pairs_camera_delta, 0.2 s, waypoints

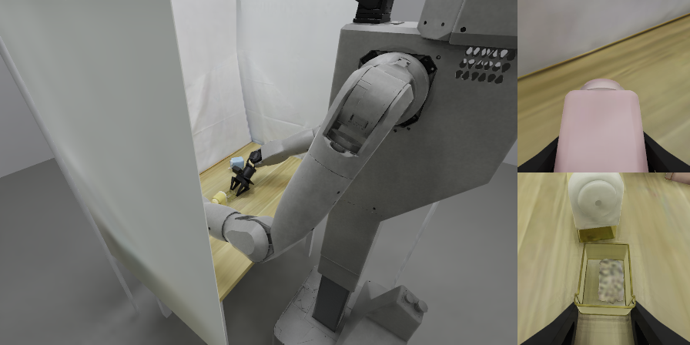R -121 99 1278, -54 81 -23, -77 -36 53, 43. L -383 134 1179, -35 4 94, 91 -24 35, 54. Base. Head 0 64. Camera 826, 0 -83 -57

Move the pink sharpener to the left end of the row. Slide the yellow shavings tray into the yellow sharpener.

R: position x=+0 y=+0 z=+0 grip=-11 | L: position x=+1 y=+1 z=+1 rotation rx=-0.5 ry=+0.2 rz=+0.0 grip=-8
